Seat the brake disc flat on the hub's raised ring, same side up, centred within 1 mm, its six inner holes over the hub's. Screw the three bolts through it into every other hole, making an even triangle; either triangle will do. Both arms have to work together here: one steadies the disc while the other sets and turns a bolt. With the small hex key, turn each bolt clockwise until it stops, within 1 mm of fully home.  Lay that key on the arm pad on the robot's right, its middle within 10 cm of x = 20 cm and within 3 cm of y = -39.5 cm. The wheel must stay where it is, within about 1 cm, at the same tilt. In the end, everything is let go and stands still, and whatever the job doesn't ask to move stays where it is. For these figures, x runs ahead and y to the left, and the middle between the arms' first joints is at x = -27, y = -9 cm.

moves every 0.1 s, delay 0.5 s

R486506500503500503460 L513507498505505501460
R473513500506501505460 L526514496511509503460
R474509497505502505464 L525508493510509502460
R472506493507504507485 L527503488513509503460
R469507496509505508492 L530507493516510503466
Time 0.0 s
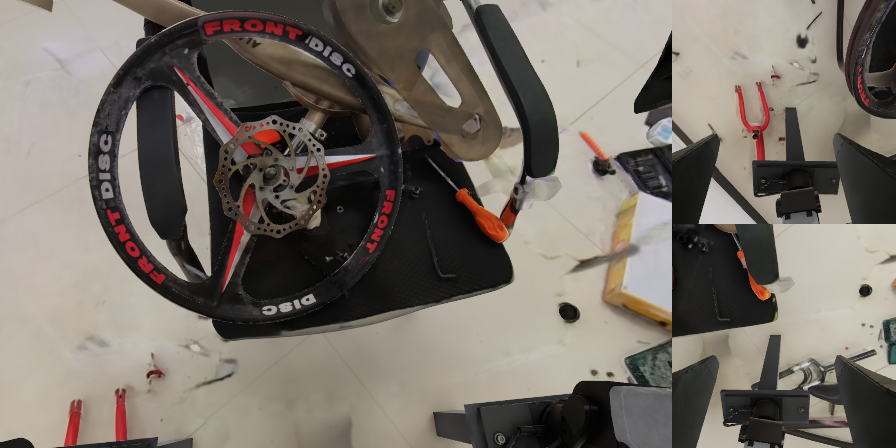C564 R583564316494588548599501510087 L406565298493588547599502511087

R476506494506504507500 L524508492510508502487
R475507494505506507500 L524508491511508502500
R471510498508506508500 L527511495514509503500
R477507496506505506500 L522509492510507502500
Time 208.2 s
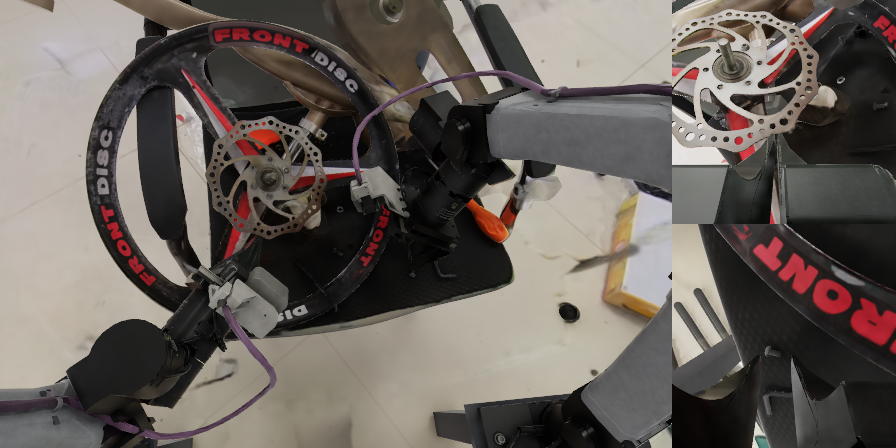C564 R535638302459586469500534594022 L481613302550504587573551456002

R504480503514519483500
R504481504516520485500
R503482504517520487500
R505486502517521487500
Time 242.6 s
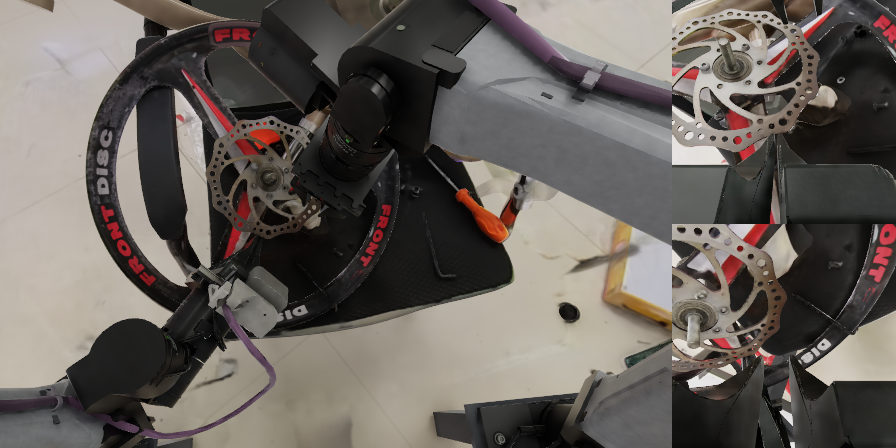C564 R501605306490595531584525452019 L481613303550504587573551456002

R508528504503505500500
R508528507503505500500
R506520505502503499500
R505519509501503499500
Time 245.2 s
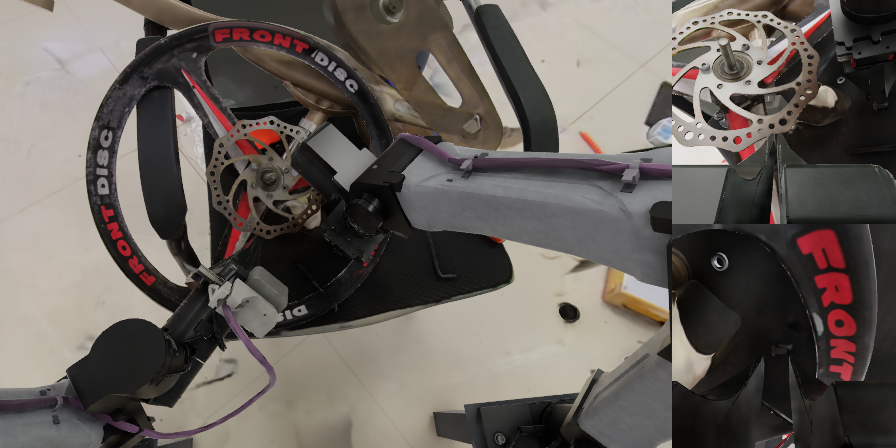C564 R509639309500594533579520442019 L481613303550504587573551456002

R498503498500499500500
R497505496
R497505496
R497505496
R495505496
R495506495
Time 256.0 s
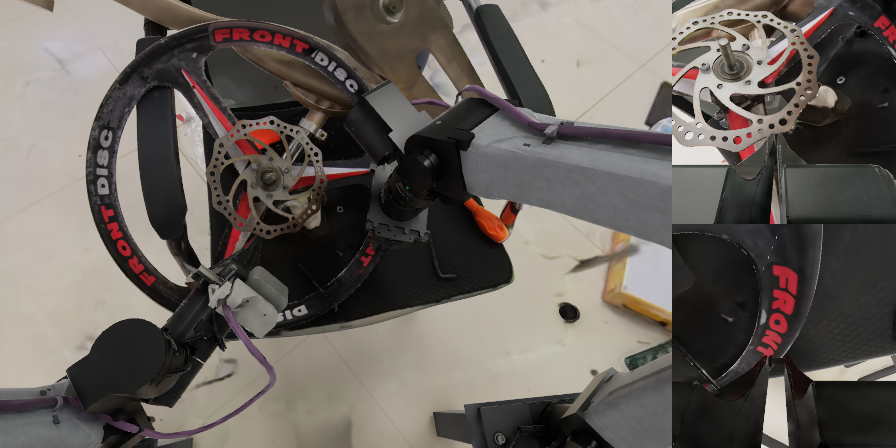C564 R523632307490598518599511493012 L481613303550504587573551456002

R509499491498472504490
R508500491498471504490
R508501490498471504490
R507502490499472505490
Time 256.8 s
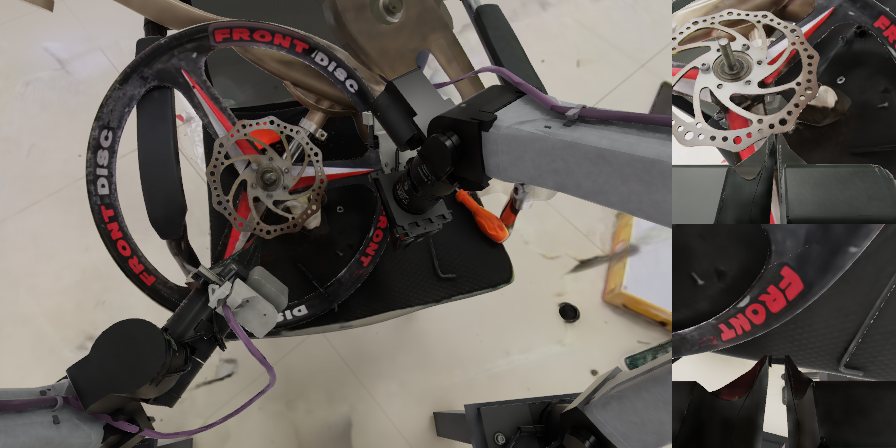C564 R529632307481598509590514542012 L481613303550504587573551456002

R503503491501473508490
R502503492501473509490
R502503492502473509490
R501503492502473509490
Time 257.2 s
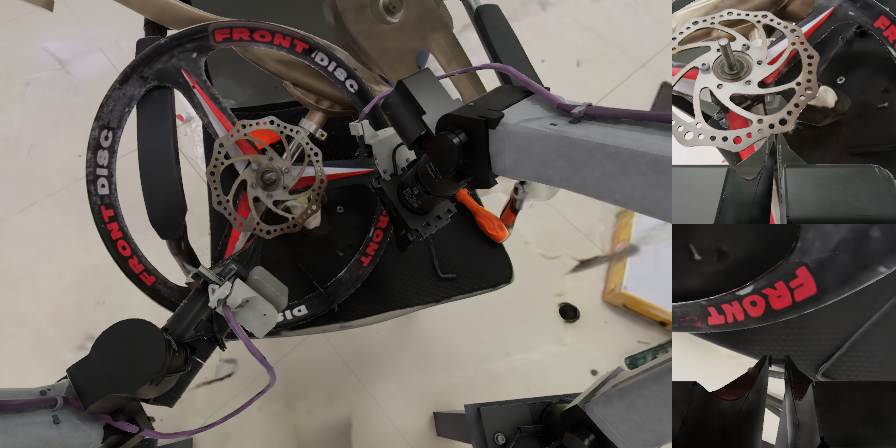C564 R531633307476597504576517563012 L481613303550504587573551456002

R501504491502473509490
R501504491501473509490
R502505491501472509490
R502507490501473509490
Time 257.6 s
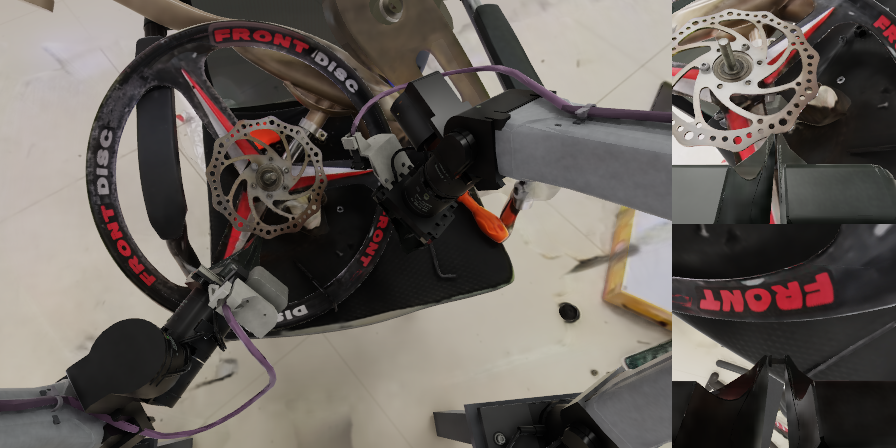C564 R533634307469595499558519579012 L481613303550504587573551456002

R502508489500473509490
R501510487499480507490
R499511487498487505490
R499511487497492504490
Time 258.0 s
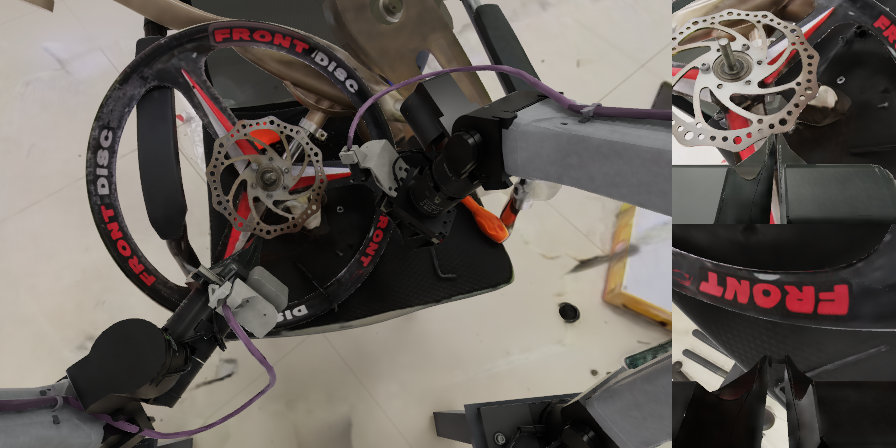C564 R534635308464593495536519591012 L481613303550504587573551456002

R498510489497495504490
R498510489497497503490
R499510488497498503490
R499509488497498502490
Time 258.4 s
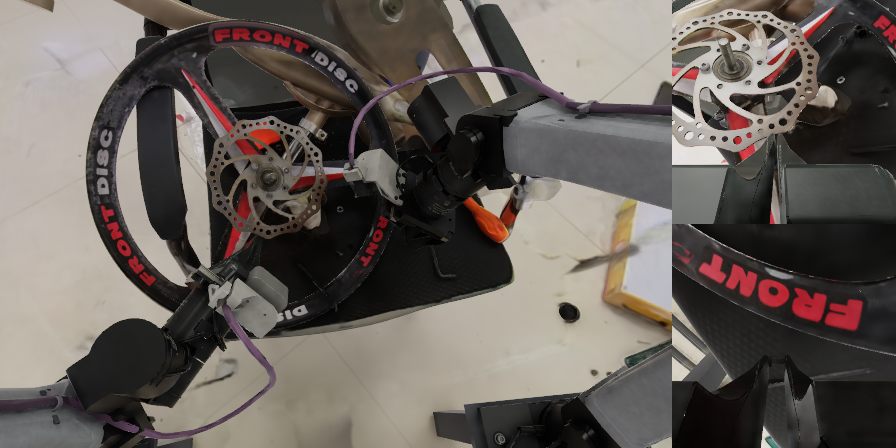C564 R535638308461591490516518597012 L481613303550504587573551456002

R500506487496498502490
R499504488496498502490
R499502489497498502490
R499502489497498502490
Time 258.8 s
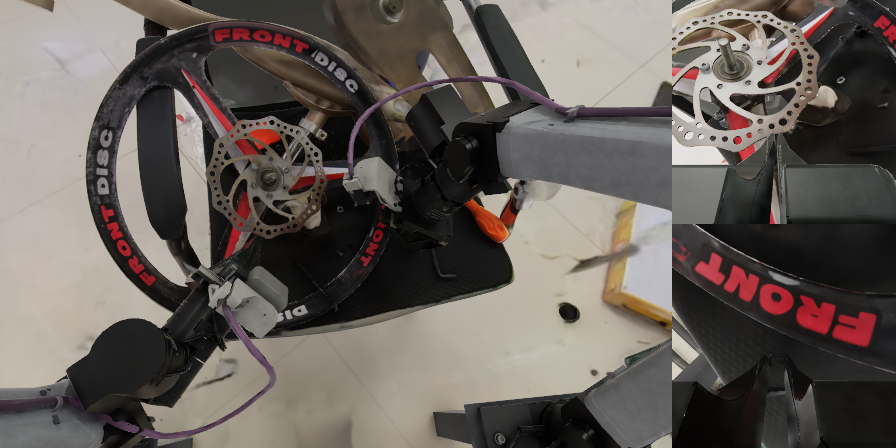C564 R534641308460591489514517598012 L481613303550504587573551456002

R499502489497498502490
R499502489497498502490
R498501491498499502490
R498499494
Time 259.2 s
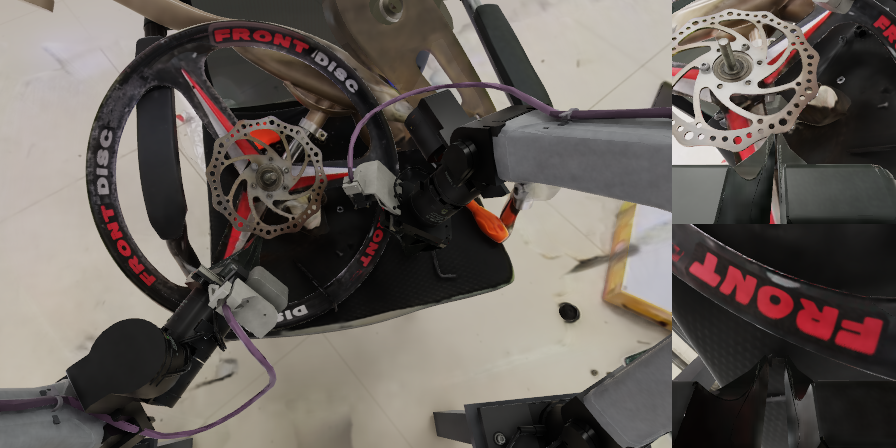C564 R535642308460591489513518597012 L481613303550504587573551456002

R498498497
R499499498500500501514
R499500499500500500511
R499500499500500500508
R501501502
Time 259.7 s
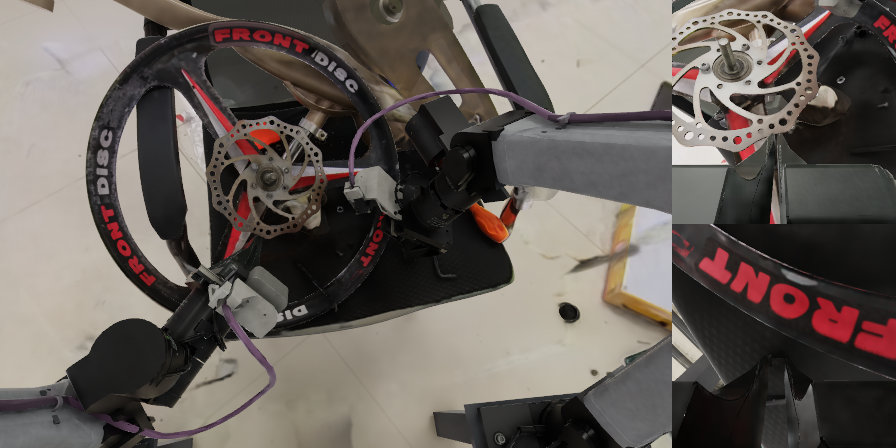C564 R535643306460590486512520597012 L481613303550504587573551456002

R501501502
R501501502
R501501502
R501501502
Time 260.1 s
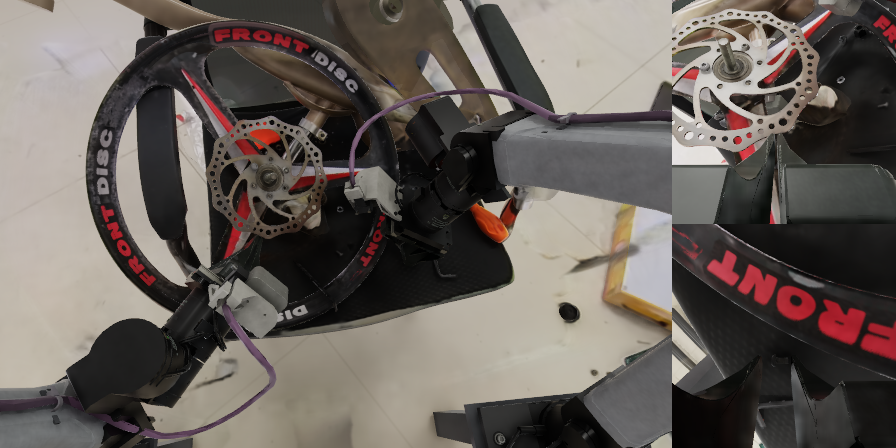C564 R534642305459590485512522597021 L481613303550504587573551456002

R501501502
hold
R500496502502500500500
R498492503503500501500
R497489505504500502500
R497485506506500503500
R497484504507505498500
R498485502509510493500
R500488501509515489500
R502490498508518487500
R505490499508521487500
R506490501509522487500
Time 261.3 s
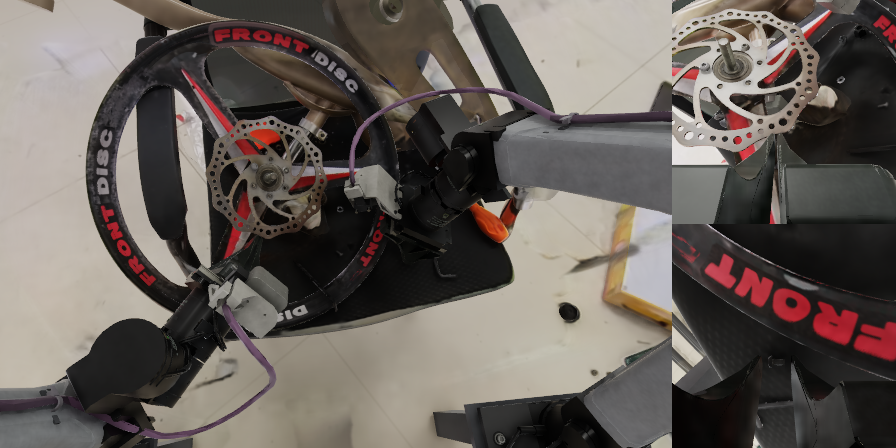C564 R534641307458590489512518598021 L481613303550504587573551456002

R505490502511523489500
R505490502512524491500
R506490501513524494500
R506490502515524496500
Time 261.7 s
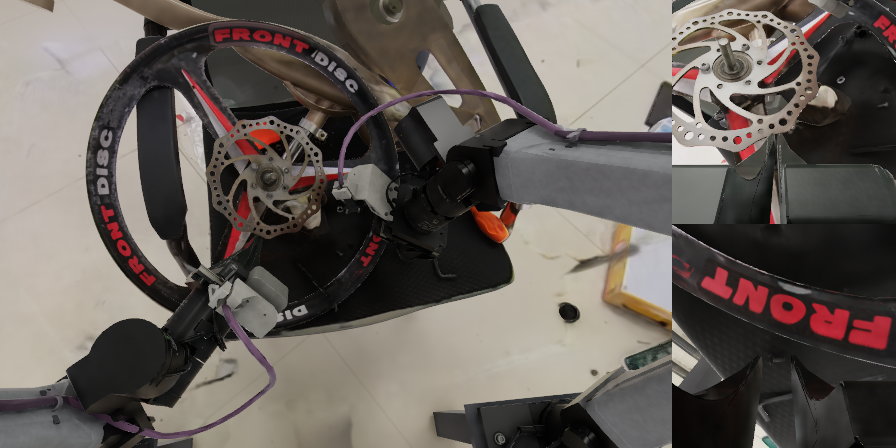C564 R533640306468595501525508596021 L481613303550504587573551456002

R506490502515524497500
R506491502515524498500
R505491502516524499500
R505491502517524500500
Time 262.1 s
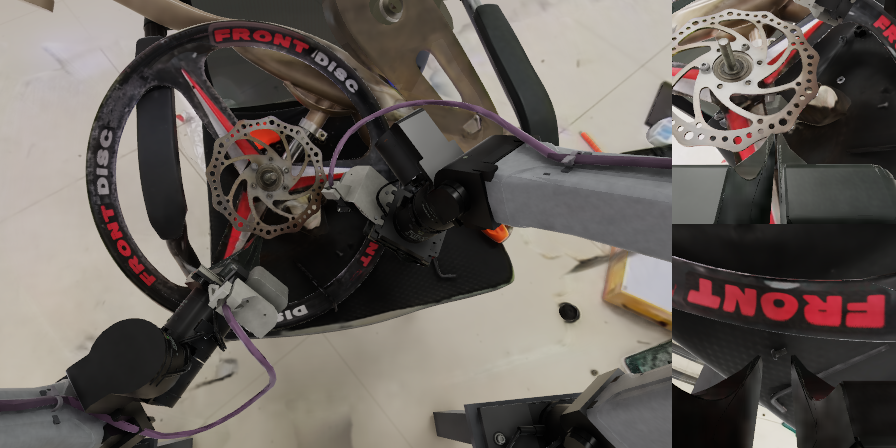C564 R533639305478596516543495590021 L481613303550504587573551456002

R505490502517524501500
R506490503518524502500
R506490504518523502500
R506490504518523502500
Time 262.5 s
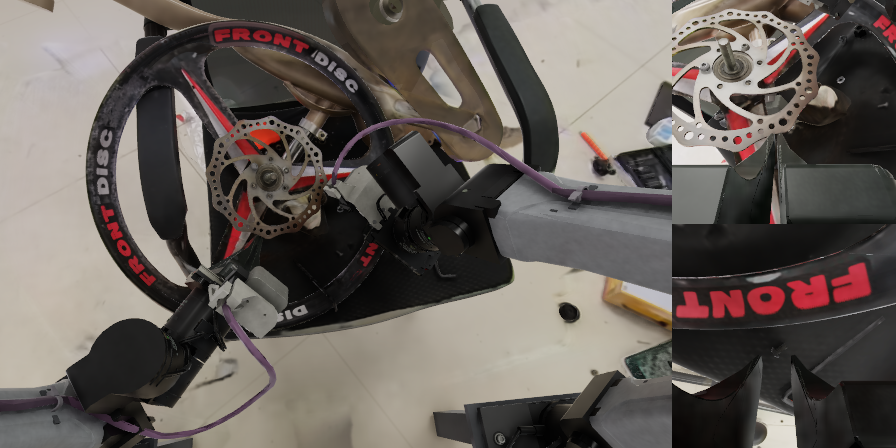C564 R534639305485593533559482579021 L481613303550504587573551456002

R506489504519523504500
R506489504519523505500
R506488504520523506500
R505488505520522507500
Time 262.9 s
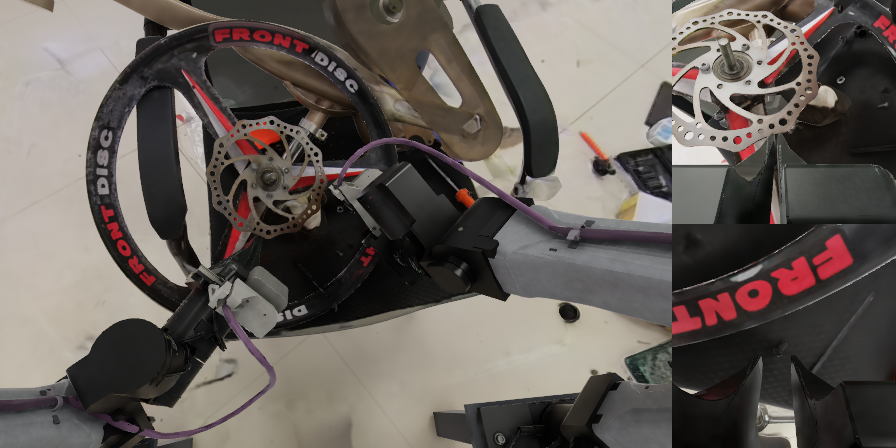C564 R534639304492587549572472563021 L481613303550504587573551456002

R505489505521521508500
R506490505520521508500
R507491504520520509500
R507492504520519510500
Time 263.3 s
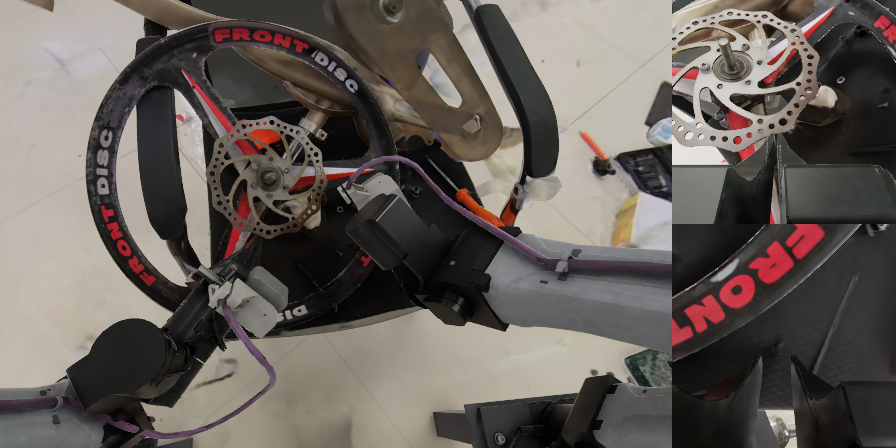C564 R534640304500578562583465544021 L481613303550504587573551456002

R508495502520517511500
R508496502520516511500
R508496501520516511500
R508495502520516511500
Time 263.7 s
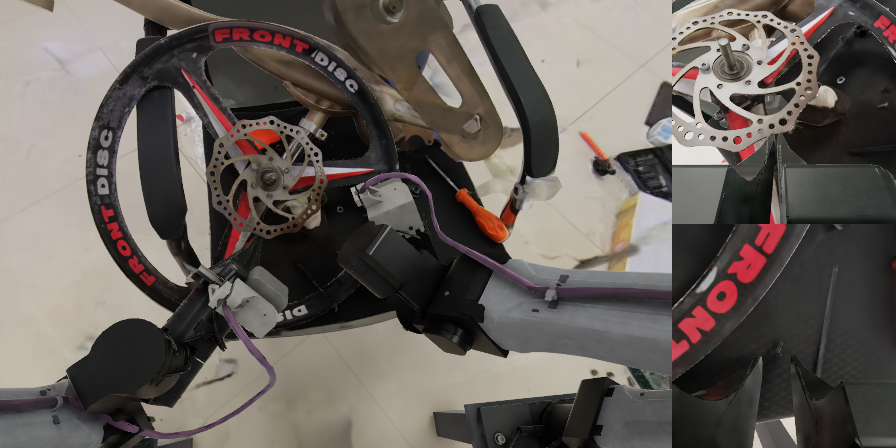C564 R534639304505566575591467523021 L481613303550504587573551456002

R508494502520515512500
R508493502520515512500
R509494501520515512500
R508493501520515512500
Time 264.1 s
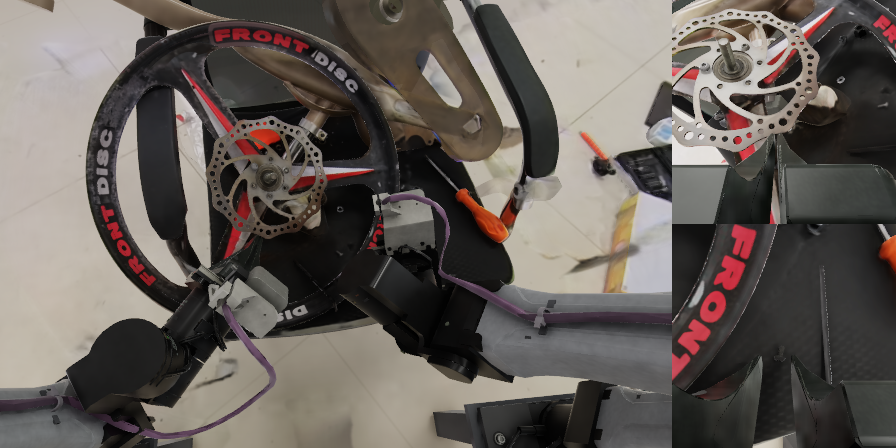C564 R534639304507553584597477506021 L481613303550504587573551456002

R508492502516511509500
R506491503512508506500
R505491502508506503500
R504493501505504501500
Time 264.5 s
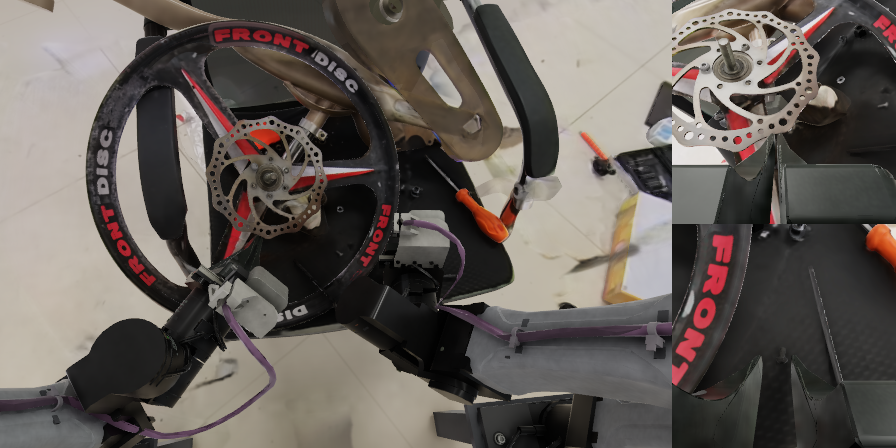C564 R534640304511540591599489492021 L481613303550504587573551456002

R503494501504503501500
R502494501504502500500
R501495500503502500500
R501497500
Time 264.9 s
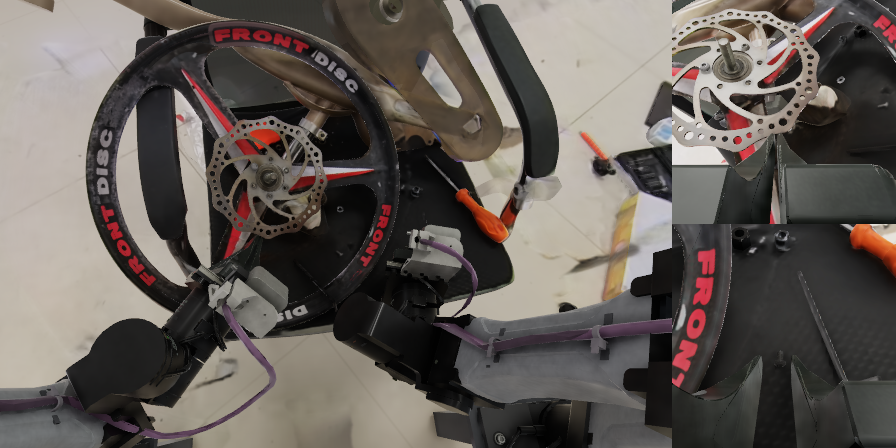C564 R535640304516531594599498484021 L481613303550504587573551456002

R499497501
R497498501
R497498501
R497499501
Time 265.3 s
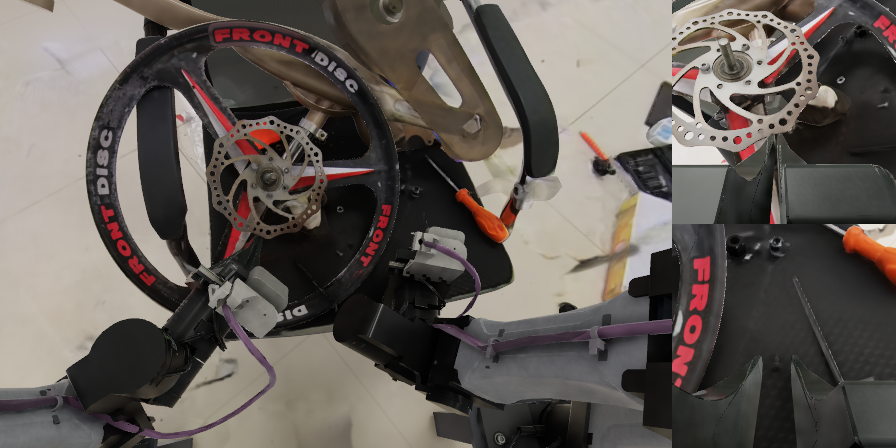C564 R536639304518529594598498482021 L481613303550504587573551456002

R497499501
R497499501
R497499501
R497499501
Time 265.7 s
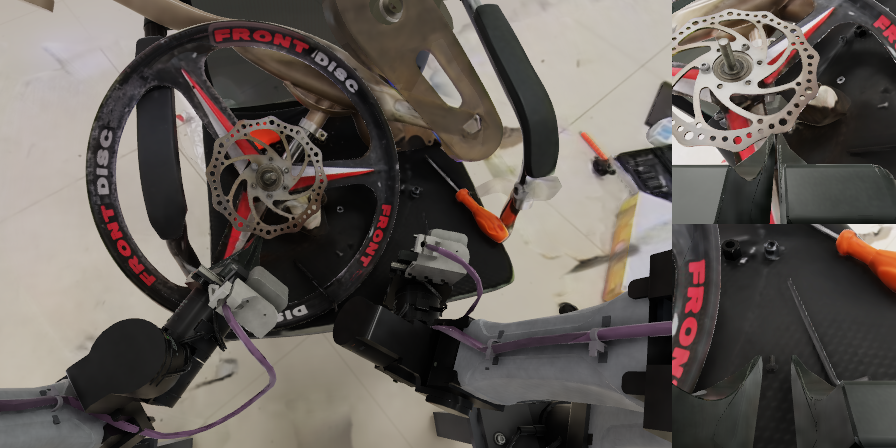C564 R537638304519528594598498481021 L481613303550504587573551456002

R498499501
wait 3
R500503501
R501506502
R502506502
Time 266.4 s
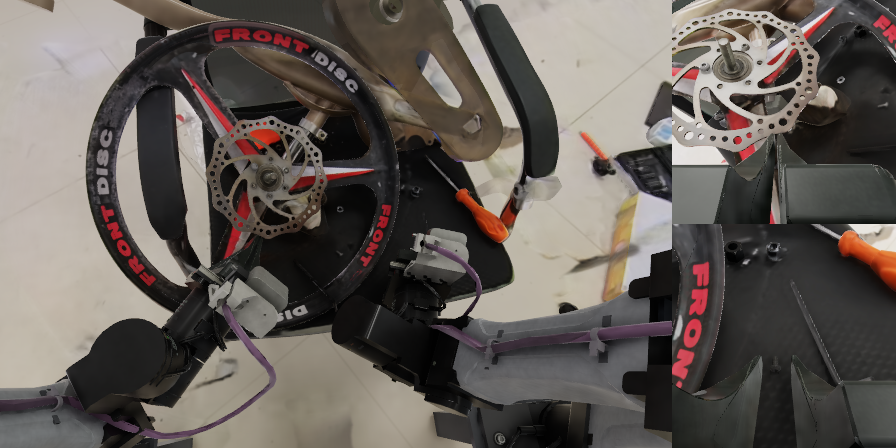C564 R536638305518528594598499481021 L481613303550504587573551456002

R504510500499500497500
R505512499498500497500
R506513499498500497500
R505512499
R505510499
R506508498498500497500
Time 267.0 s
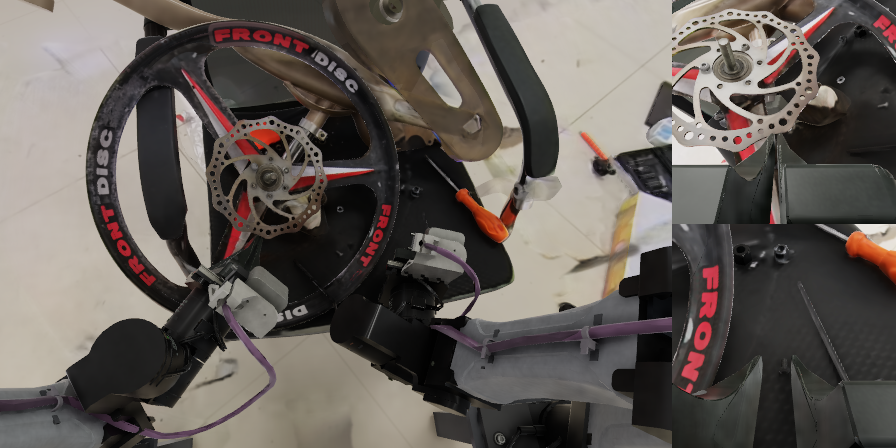C564 R534638305517527595598502482021 L481613303550504587573551456002

R506506499
R506505499
R506506499
R506506499
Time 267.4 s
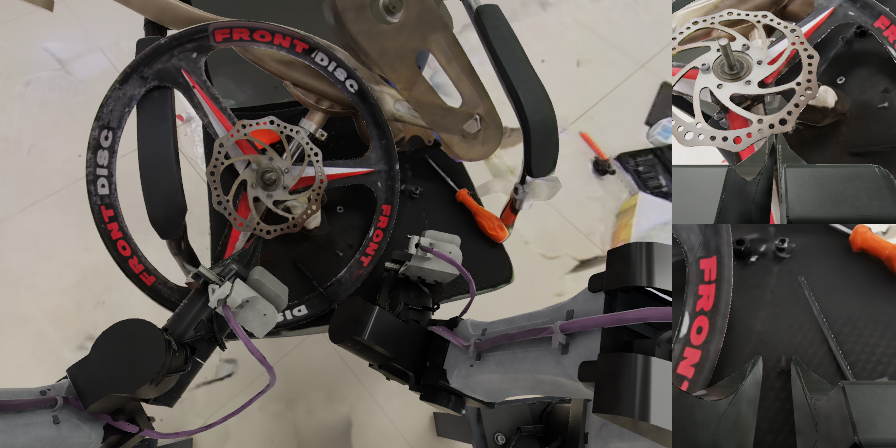C564 R534641305517527595598501482021 L481613303550504587573551456002

R506505499
R506504499
R505503499
R505503498
R504502499
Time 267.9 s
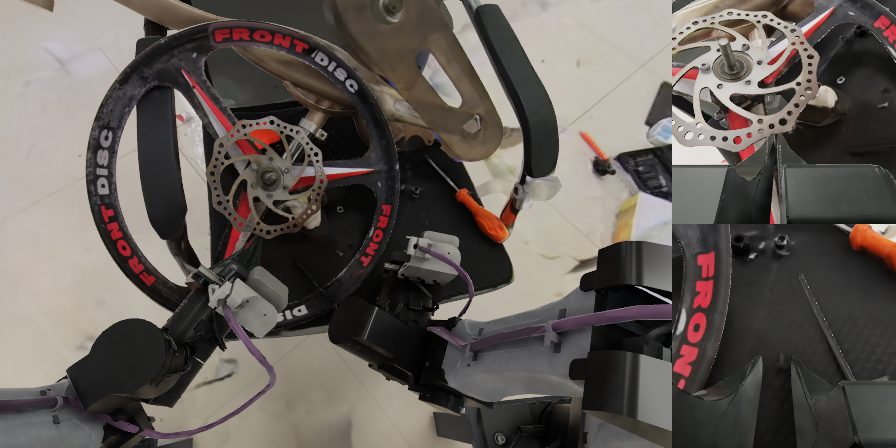C564 R534641305517527595598500482021 L481613303550504587573551456002

R504502499
R504502499
R503502499
R502502499
R501502499
R501502499
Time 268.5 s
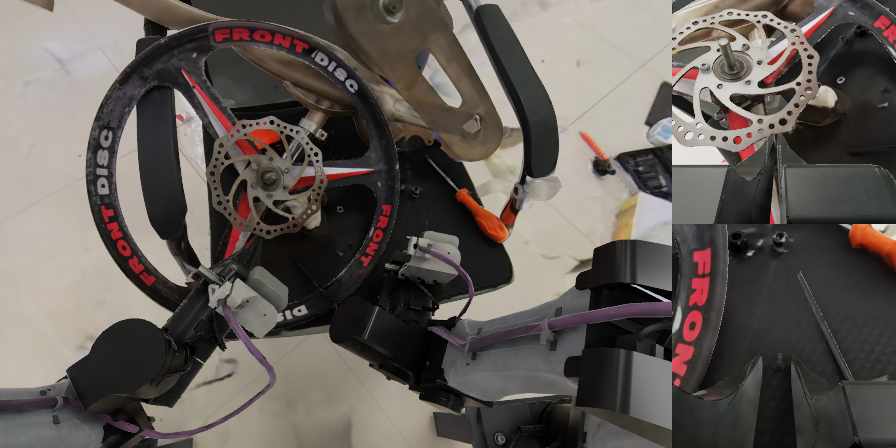C564 R535642305518528594598500482021 L481613303550504587573551456002

R501502499
R500502499
hold
R499501498
R498500497500498501500
R497500497
R498500497
R497500497
R497500497
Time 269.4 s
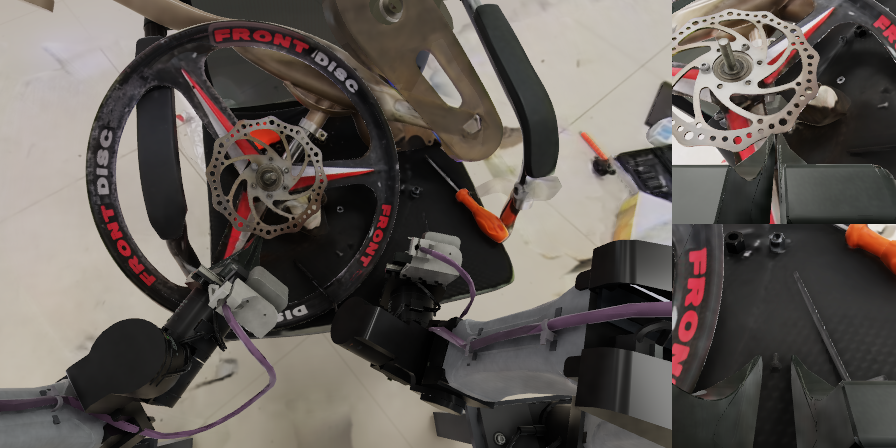C564 R536642305518527594598499481021 L481613303550504587573551456002

R497500497
R497500497
R497500497
R497500497
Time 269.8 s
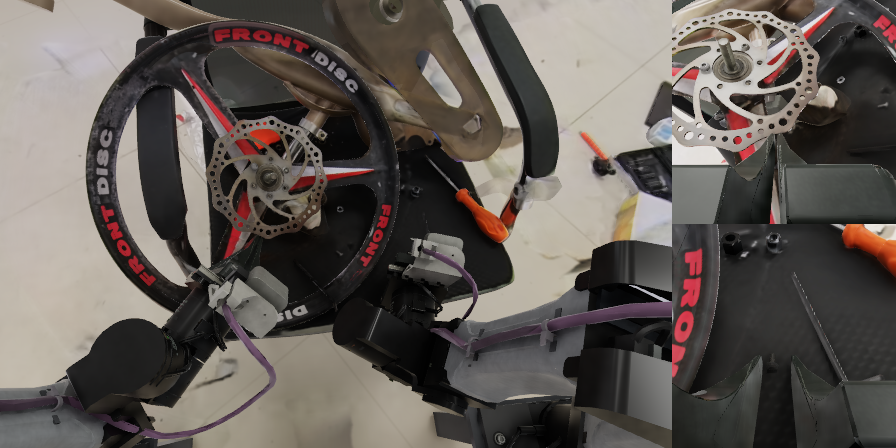C564 R536642305518527595598500481021 L481613303550504587573551456002

R495500497
R494499496
R493498497
R492498497500497502500
R492498498500497502500
R493499498
R493499498
R493499497
R494499498
R494499498
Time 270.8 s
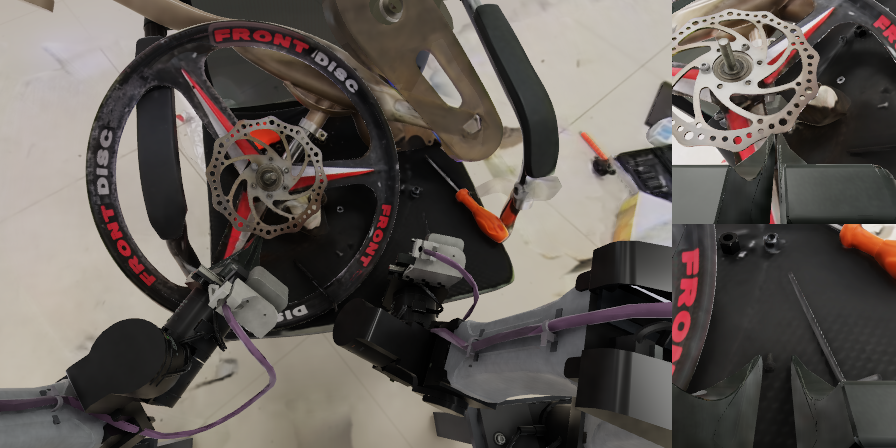C564 R537642305519527595598500481021 L481613303550504587573551456002

R494499499
R494498500
R495498500
R496498501
R496498501
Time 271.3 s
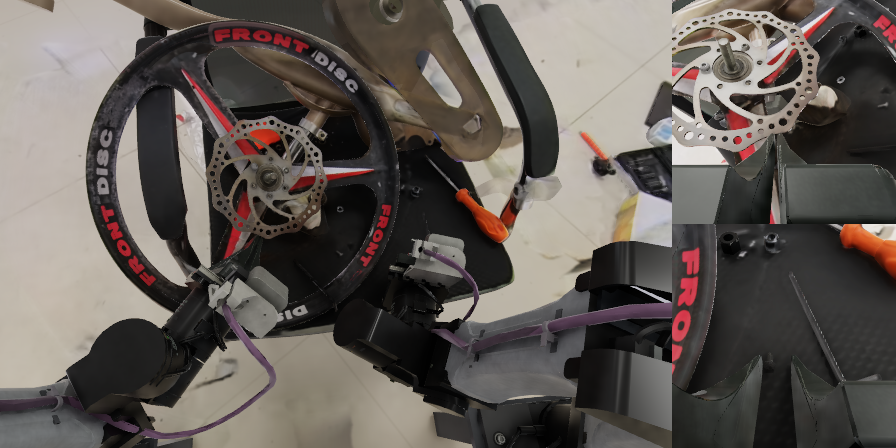C564 R536642305518527595598499481021 L481613303550504587573551456002

R496498501
R496498501
R496498501
R497498501
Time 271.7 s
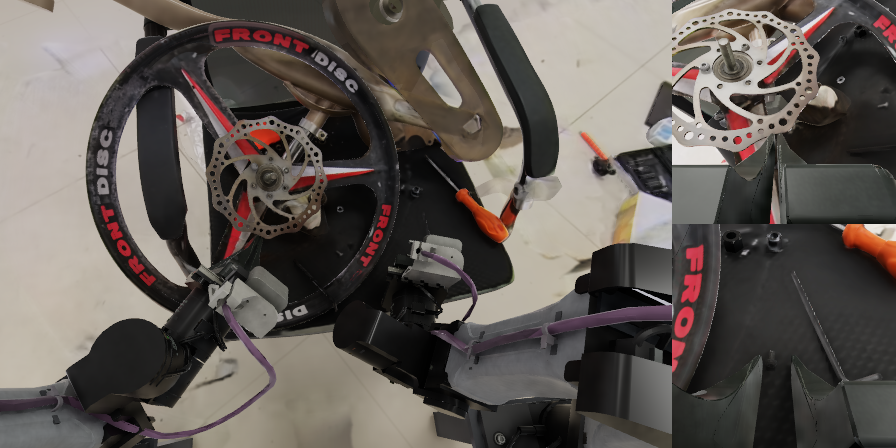C564 R536642304518527595598498482021 L481613303550504587573551456002

R497498501
R498498501
R498498501
R498499501
R499499501
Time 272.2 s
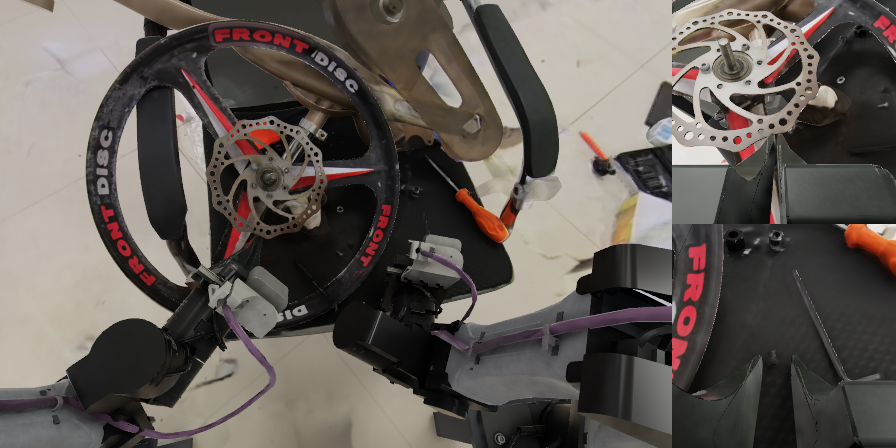C564 R536642304517527595599499483021 L481613303550504587573551456002

R499499501
R499499501
R499499501
R499499501
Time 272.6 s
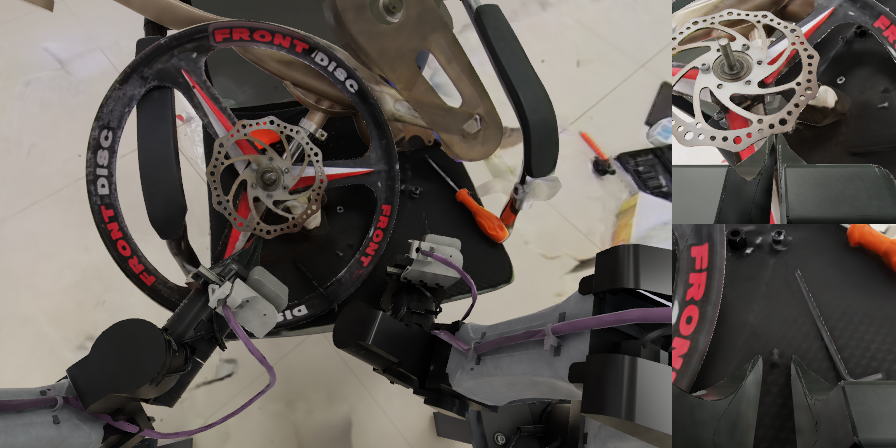C564 R535642304516528595599499483021 L481613303550504587573551456002

R499499501
R499499501
R499499501
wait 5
R502499503501502500500
R503498506501503501500
R503498505501503501500
R504499503
R505499503
R506499503501503498500
R506500503501502498500
R507500503501502498500
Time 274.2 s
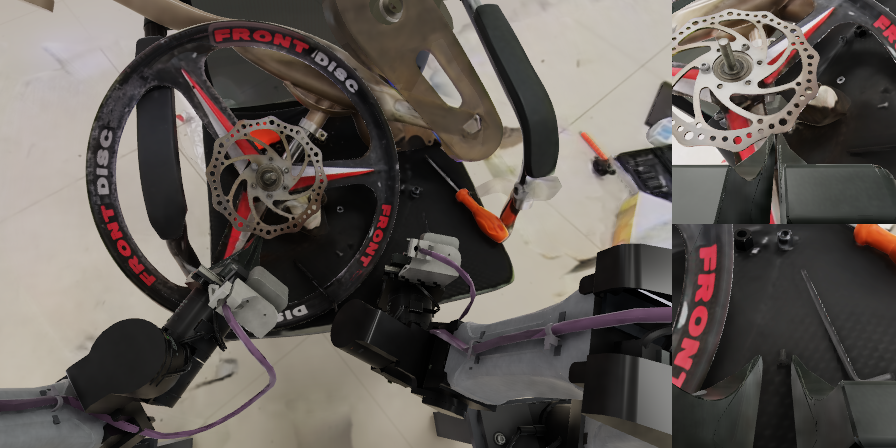C564 R534641305515528595599501484021 L481613303550504587573551456002

R507500502500502498500
R508501500500502497500
R506501500500501497500
R503499500
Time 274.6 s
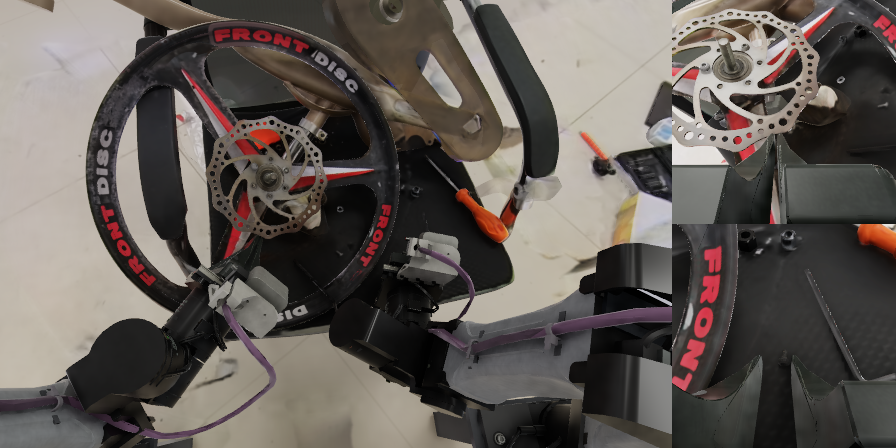C564 R533641305515528595599503484021 L481613303550504587573551456002

R503500500
R502500500
hold
hold
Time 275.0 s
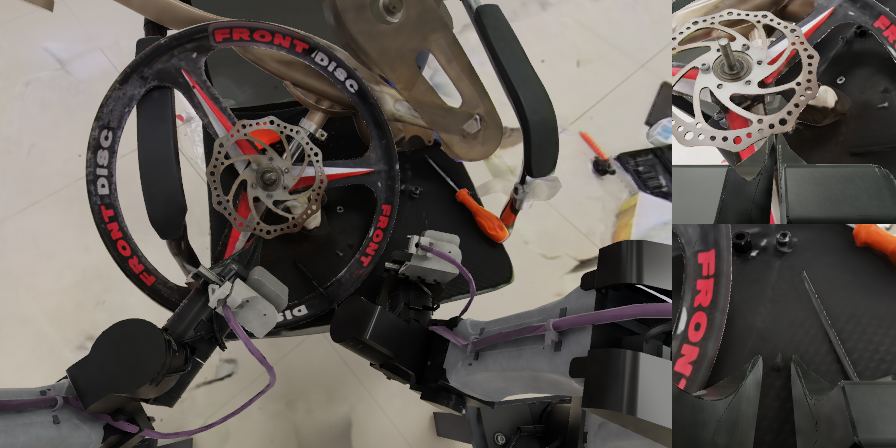C564 R534641305516528594598502482021 L481613303550504587573551456002

hold
R503502500
R503502500
R504502499
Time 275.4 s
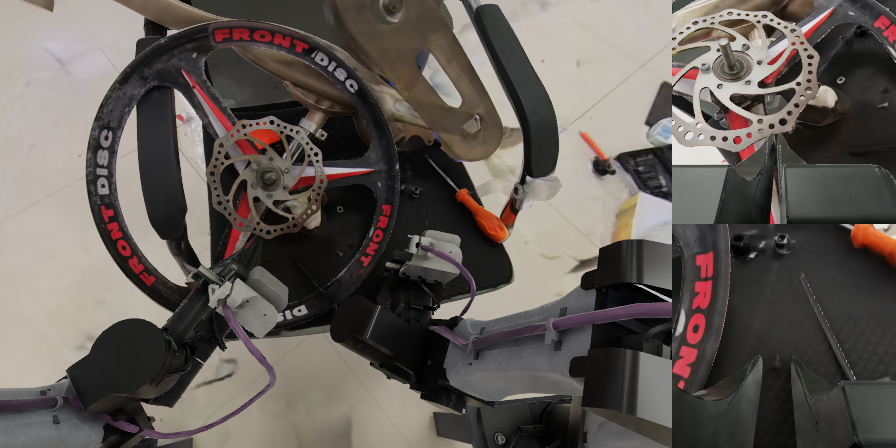C564 R534641305517528595598502482021 L481613303550504587573551456002

R504503498
R504503498
R504503498
R504502498
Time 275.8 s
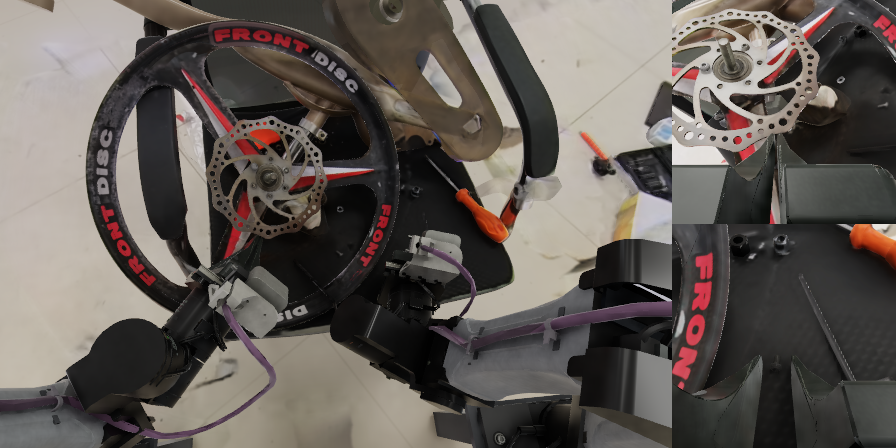C564 R534641306517527595598502481021 L481613303550504587573551456002

R504502498
R503501499
hold
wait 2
R498500499
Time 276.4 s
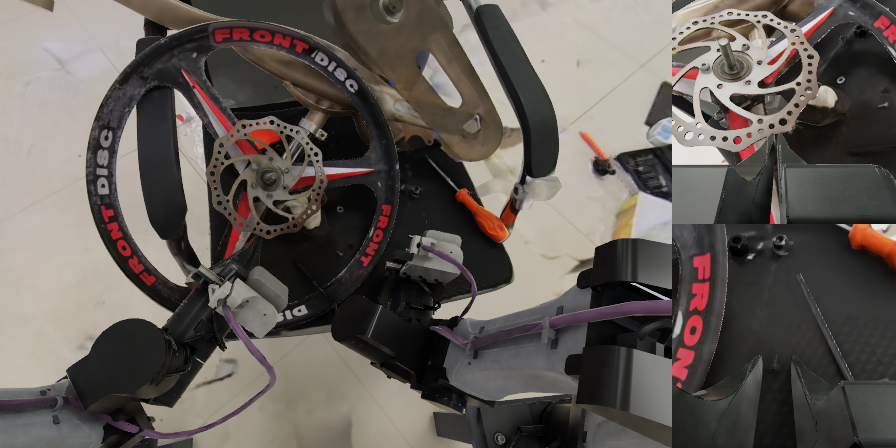C564 R535641306517527595598501482021 L481613303550504587573551456002

R496500499
R495499499500499501500
R491498498500498502500
R491499498
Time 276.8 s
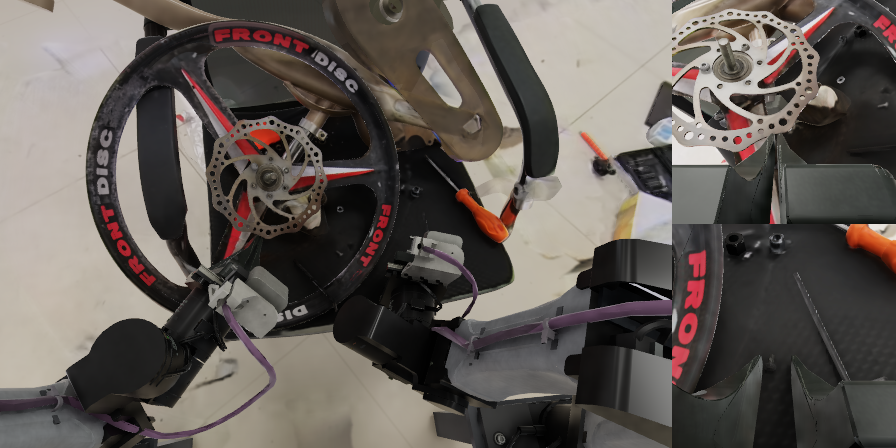C564 R536642305517527595598501482021 L481613303550504587573551456002

R491499499
R492499499
R492499499
R492499499
R492499499
